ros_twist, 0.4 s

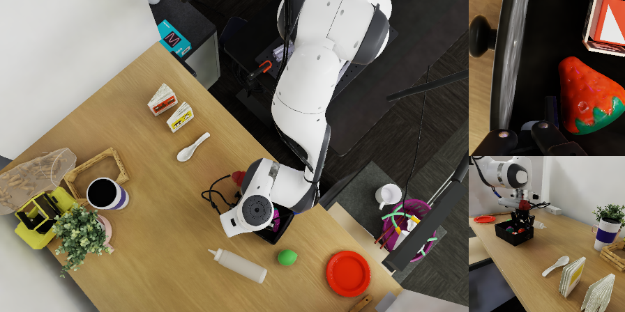R 562 228 246, -1 0 -100, -36 93 0, 55. Camera 649 244 1474, -15 -15 -98, -71 70 0

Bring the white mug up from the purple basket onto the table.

twist: {linear: {x: -0.085, y: 0.037, z: 0.177}, angular: {x: 0.01, y: -0.03, z: 0.07}}
gripper: {position: 0.055}
